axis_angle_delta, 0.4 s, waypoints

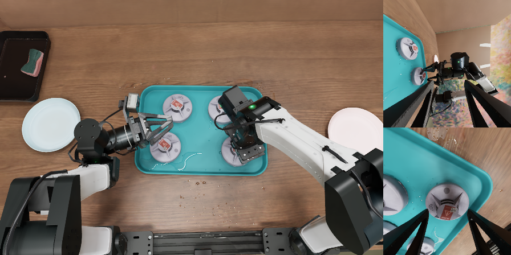R 261 -106 60, -2 -1 -100, -92 -38 2, 69. L 293 93 189, 31 -95 0, -12 -4 99, 54. Camera 63 35 809, 33 0 -94, -3 -100 -1

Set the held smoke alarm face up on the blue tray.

right position: -0.3 0.1 4.4; rotation: 0.44 -0.84 -0.31 0.5; gripper: 7.0
left position: 0.0 0.0 0.0; gripper: 5.5
